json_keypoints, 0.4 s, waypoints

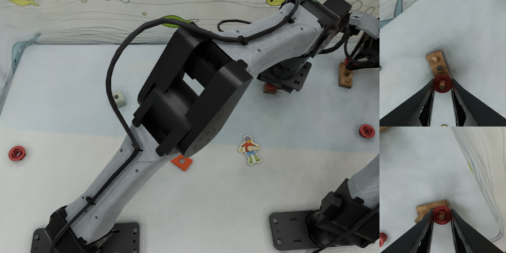R 379 -401 40, 9 24 -97, 87 -49 -4, 33. L 330 -188 35, 21 -10 -97, -50 -87 -2, 33. Camera -8 50 574, 40 -5 -92, -7 -100 3
{"right": {"points": [368.2, -429.8, 156.0, 356.2, -388.1, 41.0, 402.1, -414.2, 38.9]}, "left": {"points": [304.9, -176.1, 151.4, 316.8, -210.6, 34.1, 343.0, -165.0, 35.1]}}

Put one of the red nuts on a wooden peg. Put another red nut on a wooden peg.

{"right": {"points": [370.5, -431.4, 147.5, 351.7, -385.0, 33.3, 410.4, -418.4, 30.1]}, "left": {"points": [305.7, -177.3, 148.9, 314.4, -219.0, 31.6, 348.5, -159.7, 33.0]}}
